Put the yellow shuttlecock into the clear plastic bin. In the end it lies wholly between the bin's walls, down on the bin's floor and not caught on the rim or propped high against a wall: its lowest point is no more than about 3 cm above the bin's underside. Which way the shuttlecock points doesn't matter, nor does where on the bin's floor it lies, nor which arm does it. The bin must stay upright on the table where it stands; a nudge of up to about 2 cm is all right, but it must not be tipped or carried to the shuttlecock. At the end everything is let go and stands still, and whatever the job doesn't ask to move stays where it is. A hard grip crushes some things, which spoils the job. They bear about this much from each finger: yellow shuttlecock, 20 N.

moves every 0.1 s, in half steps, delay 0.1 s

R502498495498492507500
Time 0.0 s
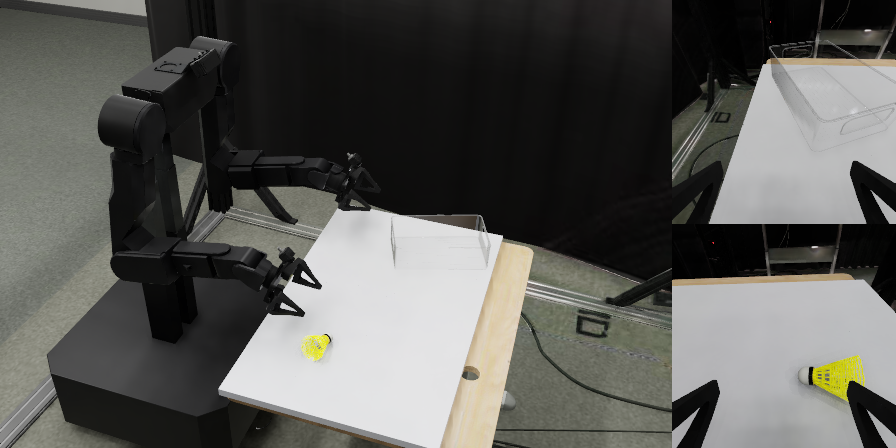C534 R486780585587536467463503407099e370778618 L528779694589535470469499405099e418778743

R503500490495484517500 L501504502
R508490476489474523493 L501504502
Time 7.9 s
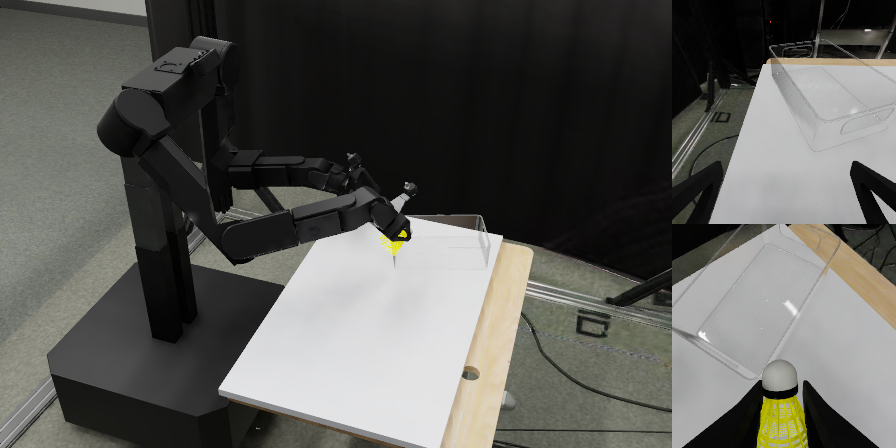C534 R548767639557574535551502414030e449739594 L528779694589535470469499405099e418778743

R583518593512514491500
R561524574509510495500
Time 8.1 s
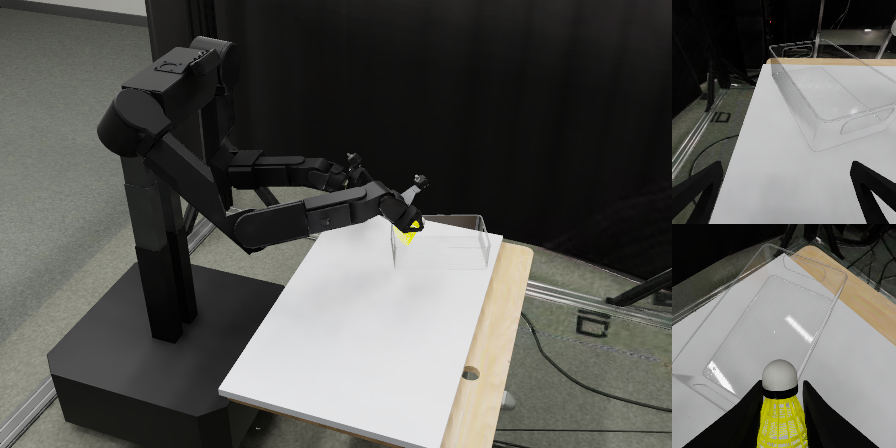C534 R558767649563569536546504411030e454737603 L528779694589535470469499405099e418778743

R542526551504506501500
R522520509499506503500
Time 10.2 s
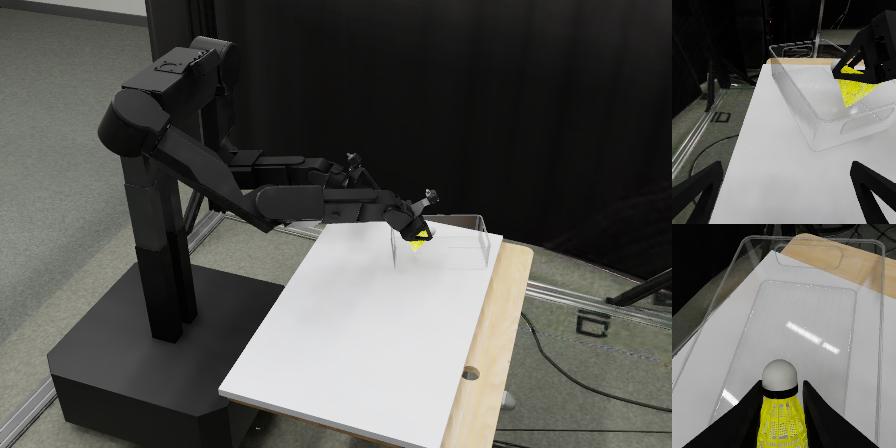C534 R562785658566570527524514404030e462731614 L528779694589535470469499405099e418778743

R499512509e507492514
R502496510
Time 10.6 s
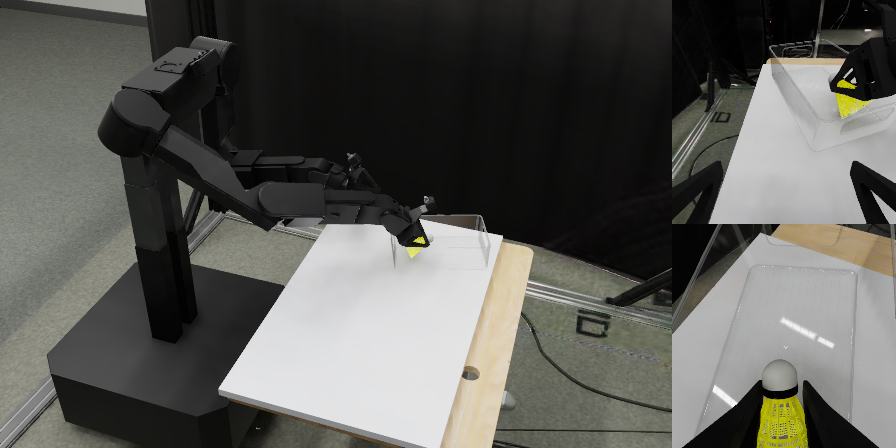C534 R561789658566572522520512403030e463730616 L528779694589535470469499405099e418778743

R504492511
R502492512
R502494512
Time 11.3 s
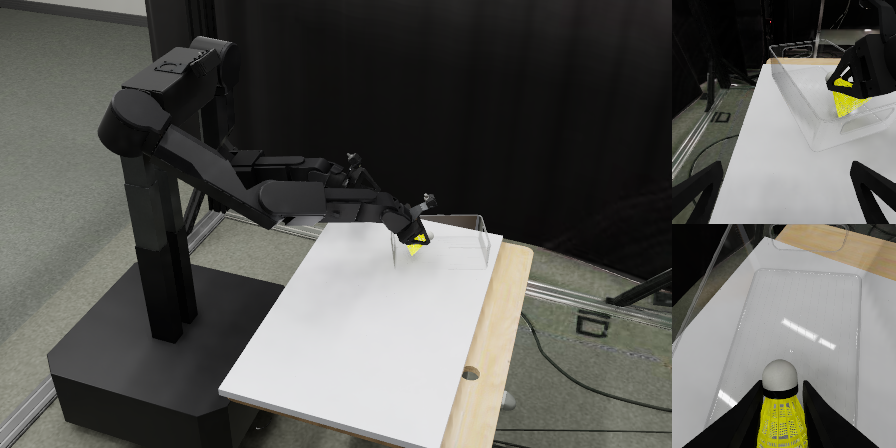C534 R562788659566571523520512403030e463729617 L528779694589535470469499405099e418778743

hold
R500500500501500502520
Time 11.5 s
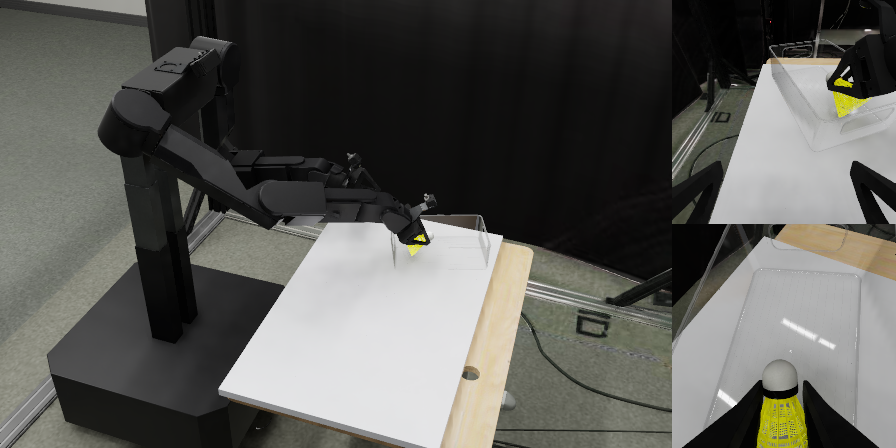C534 R562788659566571523520512403030e463729617 L528779694589535470469499405099e418778743

R499500498500500500520
R500498500500500500512
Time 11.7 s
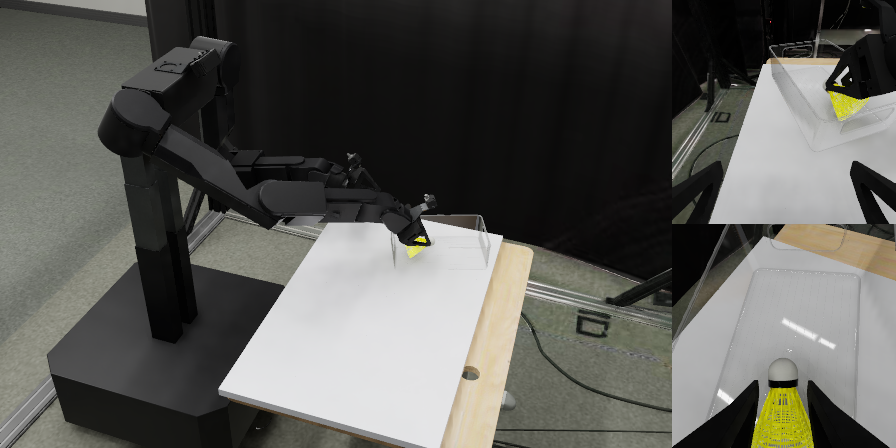C534 R562788659566571523520512403042e463729617 L528779694589535470469499405099e418778743

hold
hold
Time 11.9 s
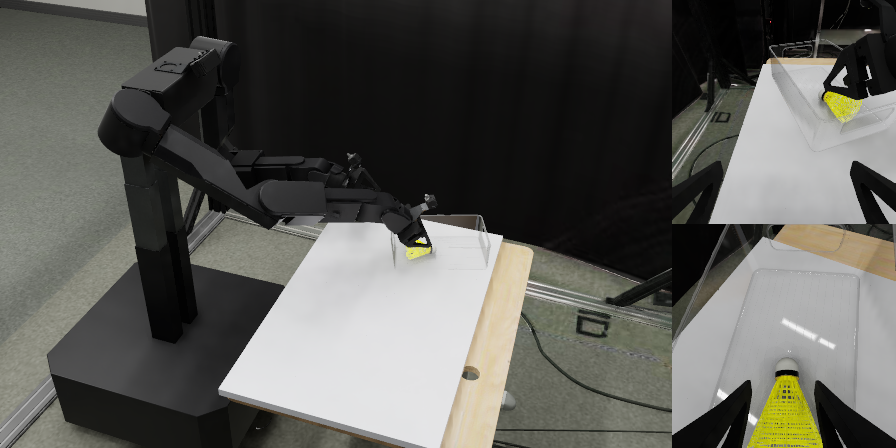C534 R562788659566571523520512403048e463729617 L528779694589535470469499405099e418778743

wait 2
R497482499
R495464498
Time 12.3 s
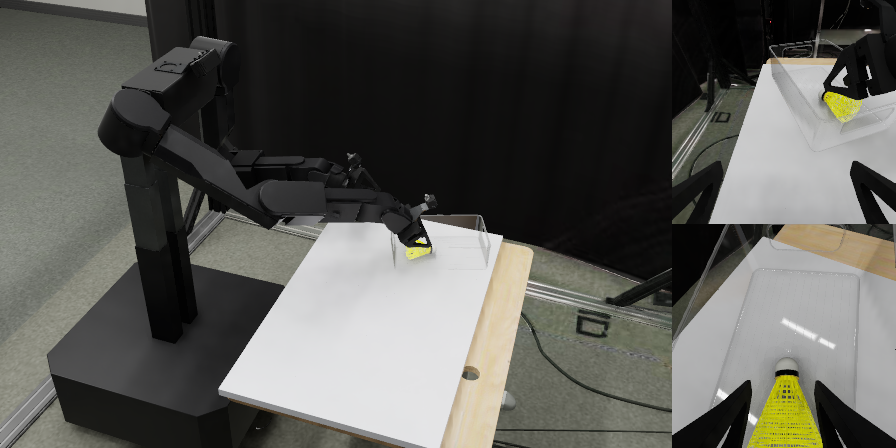C534 R561788659565572522520512403048e463729617 L528779694589535470469499405099e418778743

R482438498
R470432477
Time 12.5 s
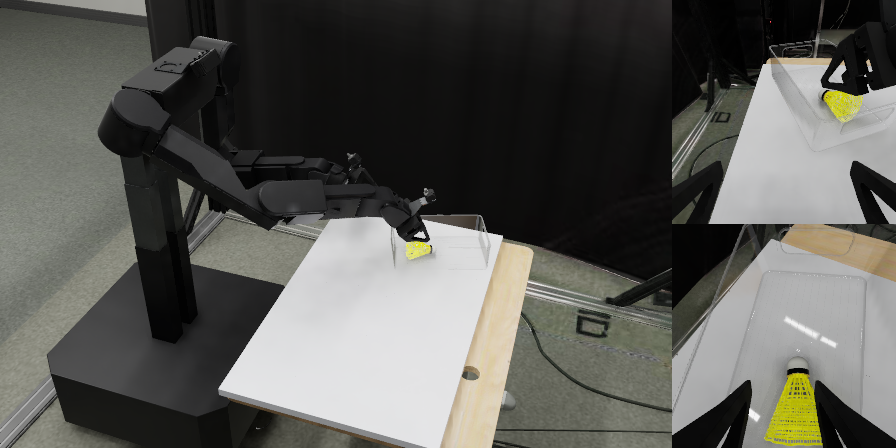C534 R560784661565572523520513403048e463729615 L528779694589535470469499405099e418778743

R454438474
R442446481
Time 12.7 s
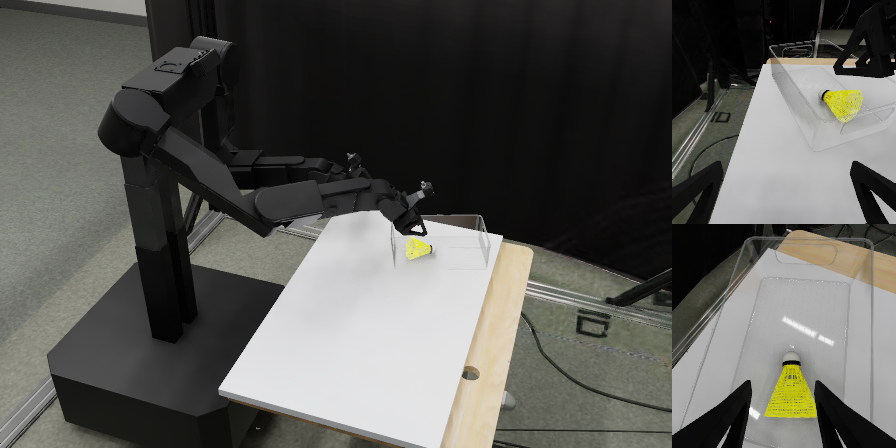C534 R556776656566572521519512402048e460730606 L528779694589535470469499405099e418778743

R440464494503496497500
R449474495
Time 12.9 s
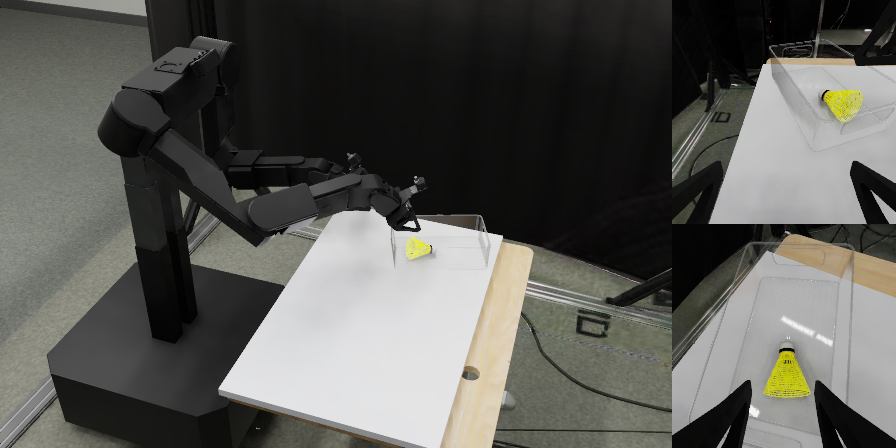C534 R552773656566572522519512403048e458732602 L528779694589535470469499405099e418778743

R471488496
R486498497
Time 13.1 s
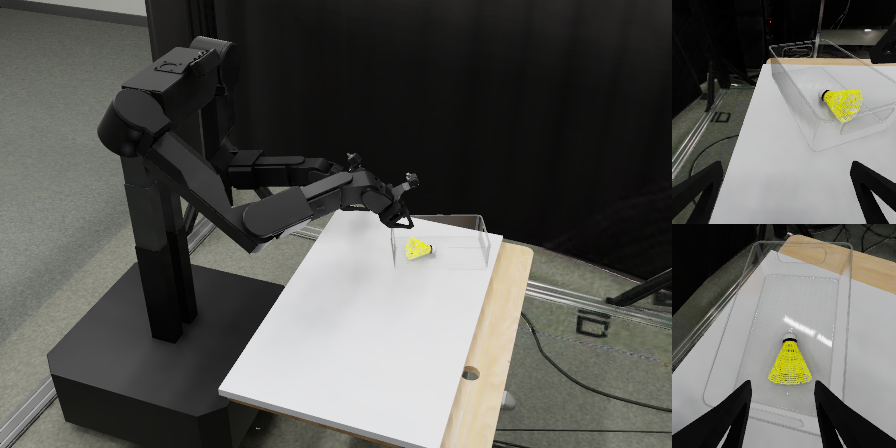C534 R548770656566571524521513403048e455733598 L528779694589535470469499405099e418778743

R493506494
R495508493
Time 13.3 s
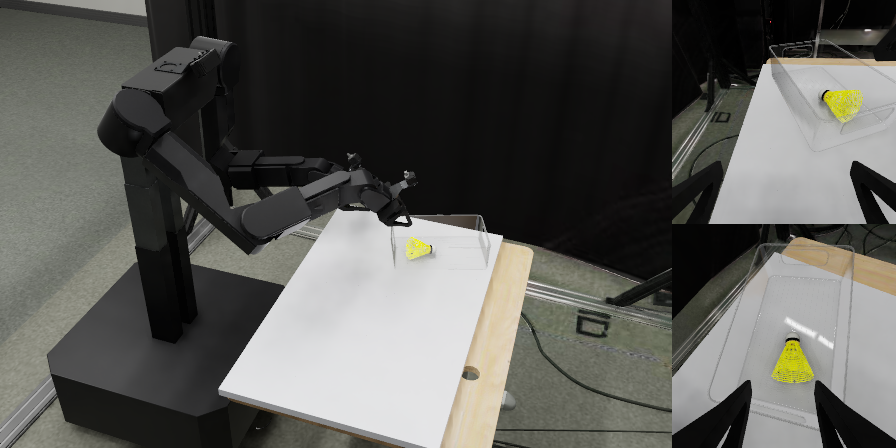C534 R547769656566571524521513403048e455733597 L528779694589535470469499405099e418778743

R497510491
R497510491
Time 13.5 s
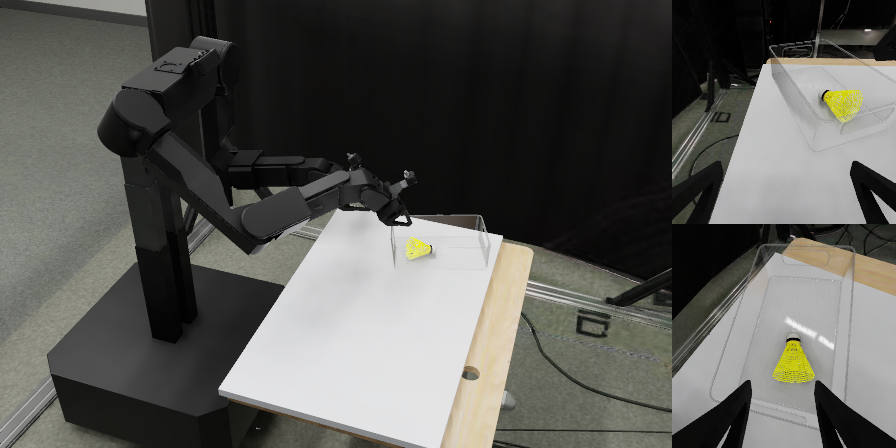C534 R547769656566571524521513403048e455733597 L528779694589535470469499405099e418778743

R497508491
R499504492
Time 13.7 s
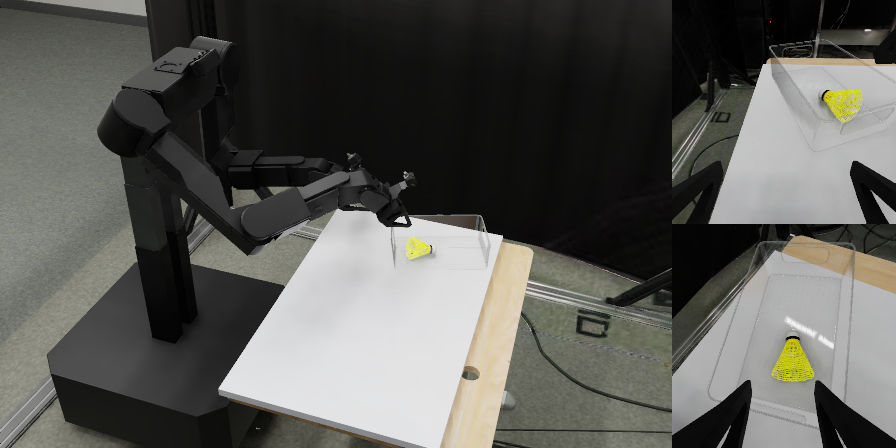C534 R547770655566571524521513403048e454734597 L528779694589535470469499405099e418778743

hold
hold
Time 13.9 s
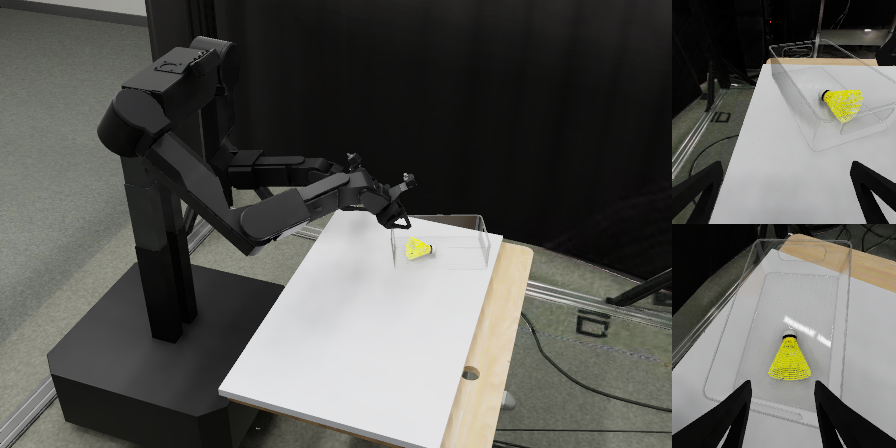C534 R547770655566571523520513403048e454734597 L528779694589535470469499405099e418778743

hold
hold
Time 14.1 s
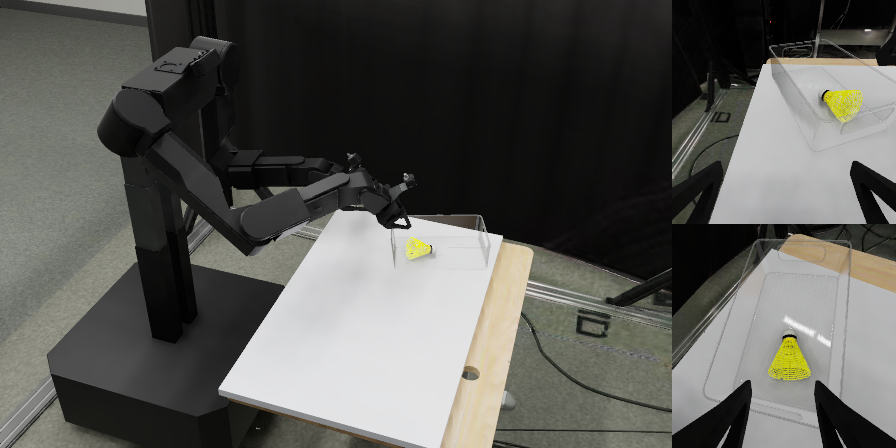C534 R547770655566571523520513403048e454734597 L528779694589535470469499405099e418778743

hold
hold
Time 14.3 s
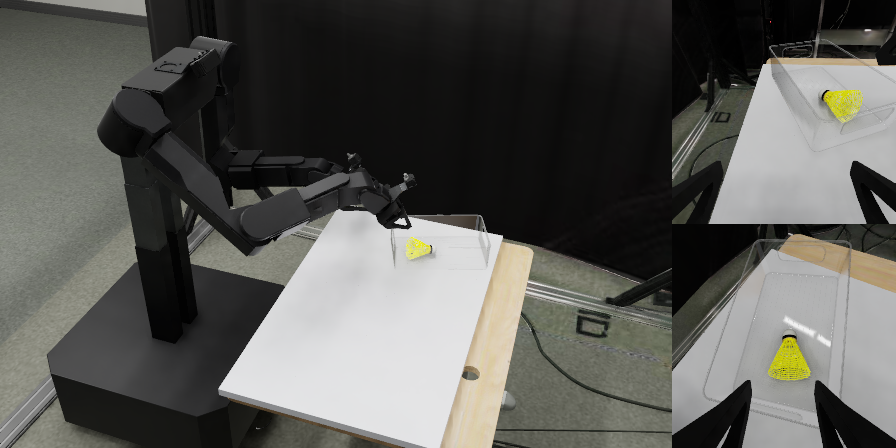C534 R547770655566571523520513403048e454734597 L528779694589535470469499405099e418778743

hold
hold
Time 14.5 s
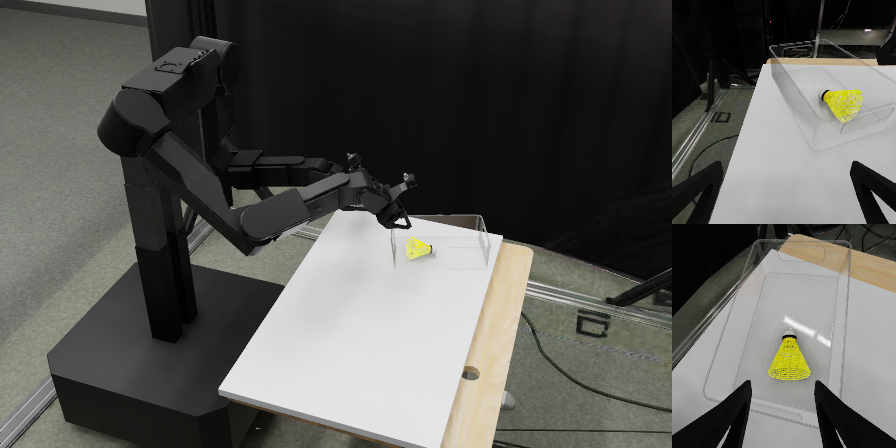C534 R547770655566571523520513403048e454734597 L528779694589535470469499405099e418778743

hold
hold
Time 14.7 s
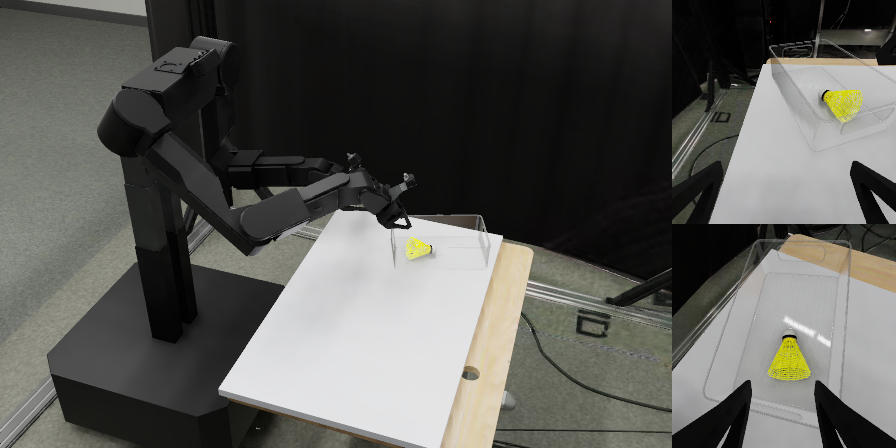C534 R547770655566571523520513403048e454734597 L528779694589535470469499405099e418778743

hold
hold
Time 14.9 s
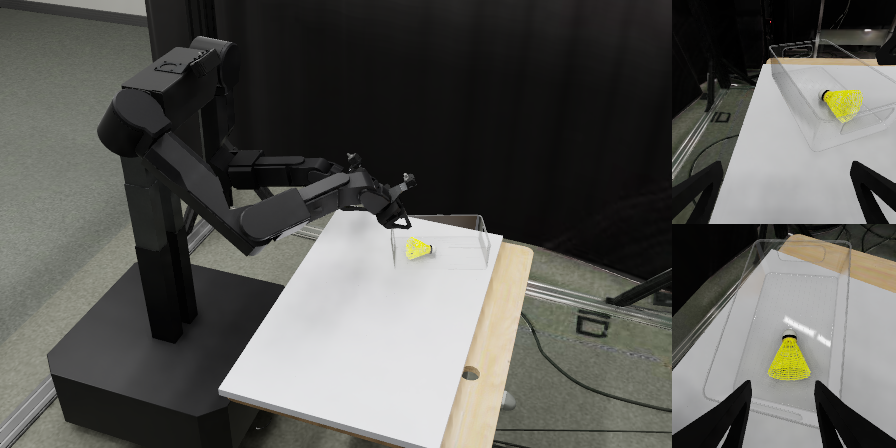C534 R547770655566571523520513403048e454734597 L528779694589535470469499405099e418778743

hold
hold
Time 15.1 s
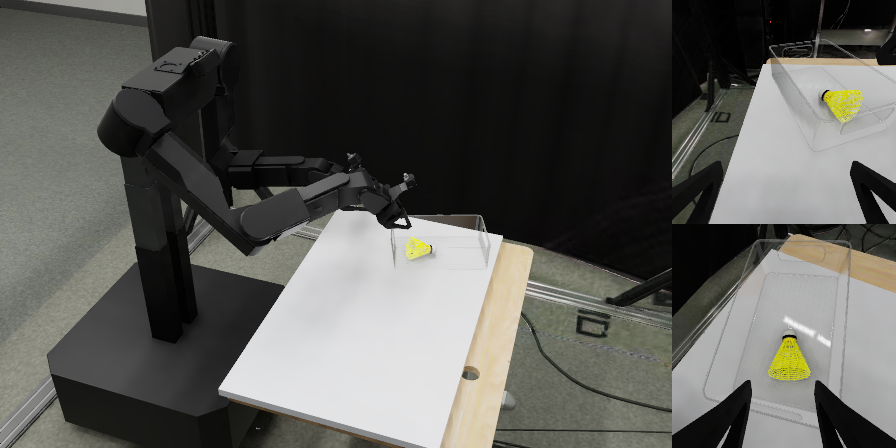C534 R547770655566571523520513403048e454734597 L528779694589535470469499405099e418778743

done
